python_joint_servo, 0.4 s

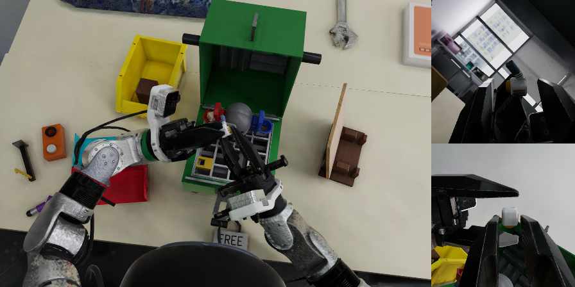R joints -24 -32 35 -16 -11 -18 -20, 293 -1 223, 63 58 52, 27 -79 55, 14. L joints -51 40 -28 20 -99 38 -56, 300 12 231, 9 -89 46, -63 31 71, 36. Camera 81 -3 683, 40 4 -92, 11 -99 0
right.servo_j([-0.427, -0.565, 0.606, -0.285, -0.195, -0.322, -0.349])
right.gripper.move(0.014)
left.servo_j([-0.896, 0.691, -0.497, 0.344, -1.721, 0.671, -0.981])
left.gripper.move(0.036)

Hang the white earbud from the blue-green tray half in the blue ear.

right.servo_j([-0.423, -0.564, 0.607, -0.285, -0.204, -0.326, -0.365])
right.gripper.move(0.004)
left.servo_j([-0.810, 0.782, -0.386, 0.375, -1.640, 0.744, -1.071])
left.gripper.move(0.037)
